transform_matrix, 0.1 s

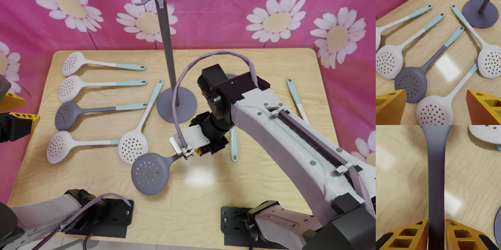R 189 -49 101, -24 39 -89, 82 57 4, 15. L 223 349 224, 52 -40 -75, -61 -79 0, 60. Camera 64 -47 614, 34 5 -94, 6 -100 -3
right matrix: -0.520 0.821 -0.236 0.189 0.721 0.570 0.395 -0.049 0.459 0.035 -0.888 0.101; gripper: 0.015
left matrix: 0.595 -0.609 0.525 0.223 -0.455 -0.793 -0.404 0.349 0.662 0.001 -0.749 0.224; gripper: 0.060

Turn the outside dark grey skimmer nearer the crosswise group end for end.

right matrix: -0.315 0.931 -0.182 0.174 0.826 0.364 0.431 -0.050 0.468 -0.015 -0.884 0.095; gripper: 0.009
left matrix: 0.595 -0.609 0.525 0.223 -0.455 -0.794 -0.404 0.349 0.662 0.002 -0.749 0.225
